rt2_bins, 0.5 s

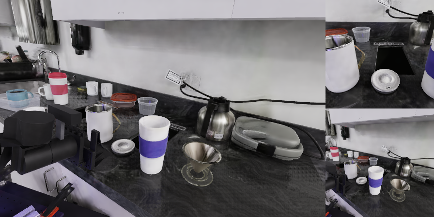R 292 -132 46, 98 1 -18, 1 -100 0, 74. Camera 20 -492 348, 83 45 -34, 50 -86 8

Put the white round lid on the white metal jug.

0 159 123 120 127 127 129 0
